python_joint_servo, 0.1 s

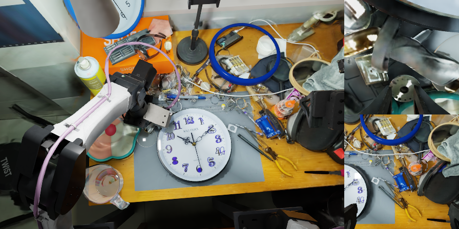R joints -14 74 90 -78 -7 -11, 277 -331 311, 48 0 -88, -1 -100 -1, 90. L joints -29 127 90 -53 6 81, 354 73 19, -4 -9 -100, -94 34 1, 21. Camera 146 -1 760, 27 -2 -96, -8 -100 0
right.servo_j([-0.240, 1.294, 1.572, -1.358, -0.122, -0.198])
right.gripper.move(0.090)
left.servo_j([-0.501, 2.209, 1.576, -0.933, 0.097, 1.420])
left.gripper.move(0.021)

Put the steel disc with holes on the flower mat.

left.servo_j([-0.500, 2.199, 1.588, -0.956, 0.097, 1.420])
left.gripper.move(0.017)
